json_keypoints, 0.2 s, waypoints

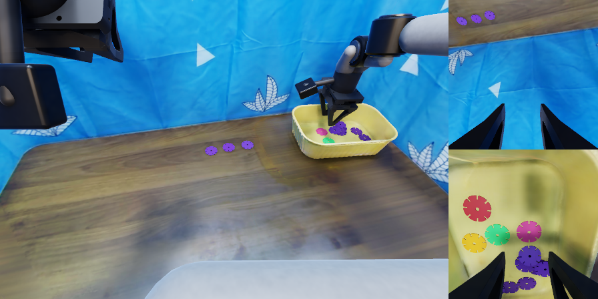R 542 -230 62, 1 -1 -100, 100 4 1, 42. L 321 196 325, 60 0 -80, 0 100 0, 33. Base. Camera 65 59 429, 70 -1 -72, -1 -100 0
{"right": {"points": [541.3, -229.6, 181.8, 511.2, -231.8, 61.7, 572.8, -229.2, 62.0]}, "left": {"points": [249.3, 196.4, 420.9, 321.4, 222.7, 324.9, 321.3, 169.4, 325.0]}, "base": [0.0, 0.0, 0.000]}

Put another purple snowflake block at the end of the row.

{"right": {"points": [542.4, -240.2, 174.8, 511.4, -242.3, 54.7, 573.7, -240.0, 54.8]}, "left": {"points": [249.4, 196.3, 420.9, 321.4, 223.2, 324.8, 321.2, 168.7, 324.9]}}
